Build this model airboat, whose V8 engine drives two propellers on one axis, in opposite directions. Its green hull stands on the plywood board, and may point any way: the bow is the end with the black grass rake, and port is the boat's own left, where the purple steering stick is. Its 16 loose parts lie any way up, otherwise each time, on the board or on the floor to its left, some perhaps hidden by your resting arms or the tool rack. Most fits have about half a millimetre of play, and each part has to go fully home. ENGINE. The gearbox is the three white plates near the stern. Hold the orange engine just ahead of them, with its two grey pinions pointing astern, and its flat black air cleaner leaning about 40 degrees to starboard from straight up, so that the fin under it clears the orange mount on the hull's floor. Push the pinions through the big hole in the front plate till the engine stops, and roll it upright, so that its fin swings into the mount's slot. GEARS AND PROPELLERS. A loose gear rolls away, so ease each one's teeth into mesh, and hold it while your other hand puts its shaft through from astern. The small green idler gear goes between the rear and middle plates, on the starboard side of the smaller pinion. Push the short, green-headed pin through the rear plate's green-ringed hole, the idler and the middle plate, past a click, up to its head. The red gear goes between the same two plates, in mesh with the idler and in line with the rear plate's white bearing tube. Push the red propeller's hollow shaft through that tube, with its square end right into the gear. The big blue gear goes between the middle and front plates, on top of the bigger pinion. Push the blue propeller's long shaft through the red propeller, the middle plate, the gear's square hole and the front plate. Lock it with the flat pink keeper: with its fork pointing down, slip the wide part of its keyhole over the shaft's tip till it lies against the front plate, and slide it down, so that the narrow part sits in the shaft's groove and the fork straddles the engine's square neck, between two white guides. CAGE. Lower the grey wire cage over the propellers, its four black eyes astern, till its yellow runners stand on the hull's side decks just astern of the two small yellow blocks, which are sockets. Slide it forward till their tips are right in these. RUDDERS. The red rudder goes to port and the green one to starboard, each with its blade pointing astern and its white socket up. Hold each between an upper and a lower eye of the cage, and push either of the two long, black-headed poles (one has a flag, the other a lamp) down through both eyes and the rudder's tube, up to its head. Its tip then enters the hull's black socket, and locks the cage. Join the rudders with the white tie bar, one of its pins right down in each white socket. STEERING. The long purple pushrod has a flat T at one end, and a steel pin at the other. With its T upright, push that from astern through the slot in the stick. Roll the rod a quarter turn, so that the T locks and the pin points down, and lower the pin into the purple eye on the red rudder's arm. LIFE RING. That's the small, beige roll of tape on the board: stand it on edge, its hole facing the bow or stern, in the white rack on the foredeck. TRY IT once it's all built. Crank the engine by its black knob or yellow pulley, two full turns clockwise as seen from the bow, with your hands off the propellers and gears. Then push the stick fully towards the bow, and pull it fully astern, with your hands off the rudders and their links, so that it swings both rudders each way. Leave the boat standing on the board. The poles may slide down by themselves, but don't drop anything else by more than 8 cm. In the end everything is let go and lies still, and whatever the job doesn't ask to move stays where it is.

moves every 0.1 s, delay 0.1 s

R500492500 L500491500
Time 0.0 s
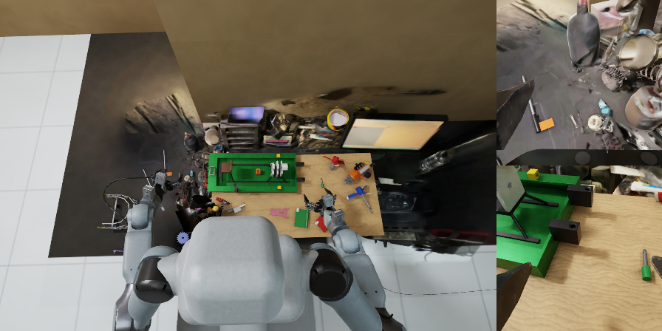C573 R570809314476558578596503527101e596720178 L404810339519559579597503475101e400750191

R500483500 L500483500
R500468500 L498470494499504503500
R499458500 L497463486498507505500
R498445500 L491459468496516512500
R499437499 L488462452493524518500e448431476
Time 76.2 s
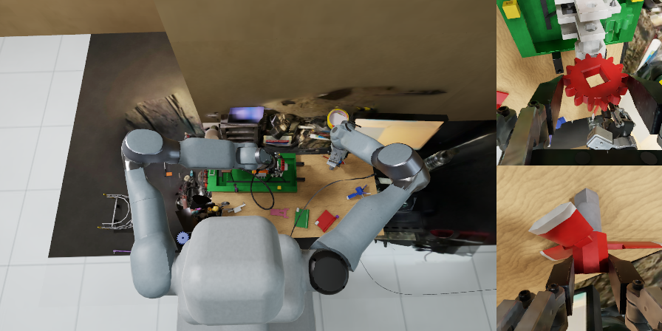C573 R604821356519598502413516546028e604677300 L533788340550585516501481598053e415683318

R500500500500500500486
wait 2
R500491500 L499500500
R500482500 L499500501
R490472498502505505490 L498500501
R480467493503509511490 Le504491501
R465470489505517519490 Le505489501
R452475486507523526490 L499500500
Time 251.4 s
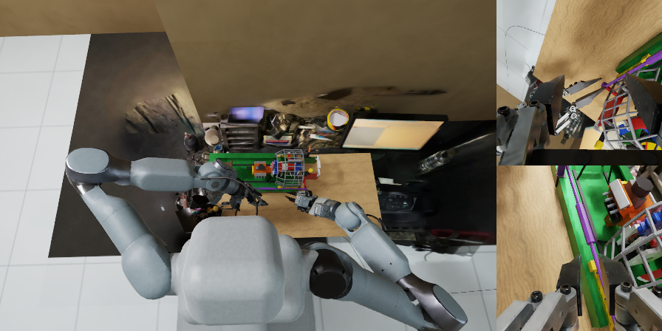C573 R537794305436566539524469592016e622705205 L510776295560579488459543580053e384679301

R502500502 L492541451520521504500
R501500502 L490549454519521504500
L487557466515517504500
L487560477511513503500e515543506
L487555489507508503500e508540500
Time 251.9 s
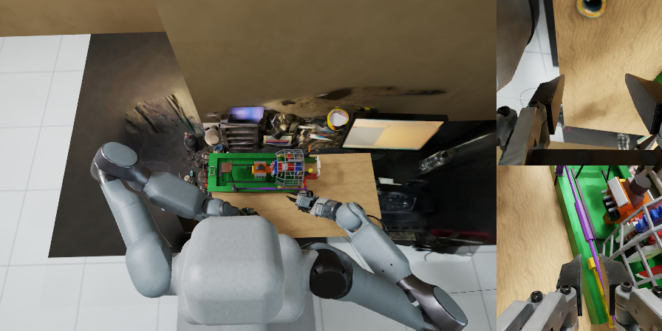C573 R537794305436566539524469592016e622705204 L506798277554584499491507599053e394689308

L488548493505505503500
L492535498504504502500
L493526497503503501500
L497513500
L498505499
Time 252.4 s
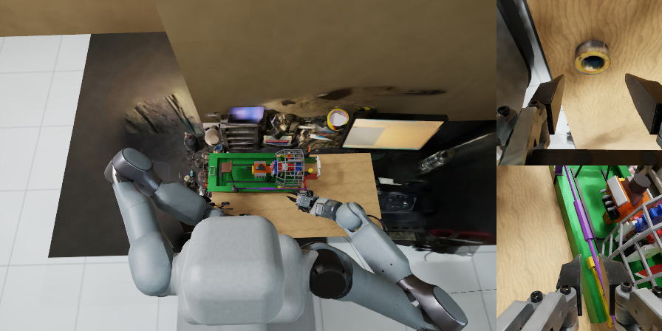C573 R538794306436566539524469592016e622705204 L502817275552586502499498600053e398702309

hold
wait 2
L505506501
L510512502
L513520502499500500500
L515525502
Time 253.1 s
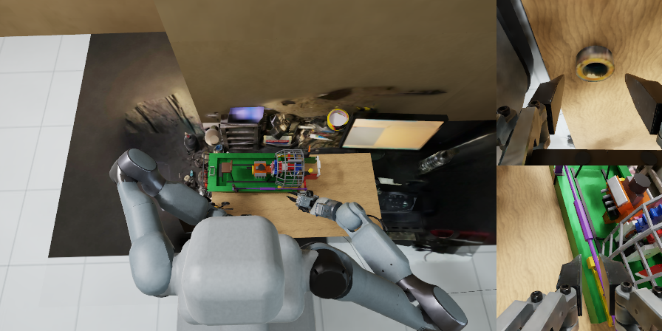C573 R538794306436566539524469592016e622705204 L505821275552586502500498600053e400705309

L511521501
L507514500
L503506501
L501502501
hold
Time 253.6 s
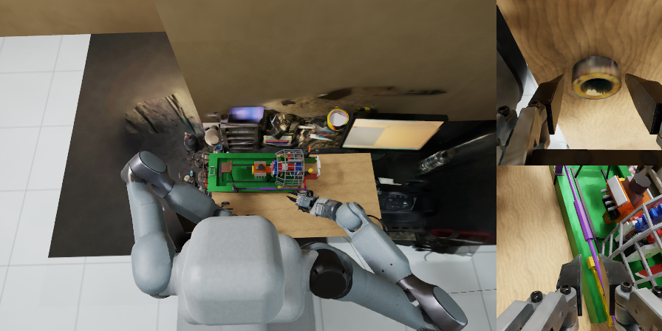C573 R538794306436566539524469592016e622705204 L509828275551586501500499600053e406711310

hold
hold
L501500499500500500471
L500500499500500501471
L500500500500500501480
L500500500500500500486
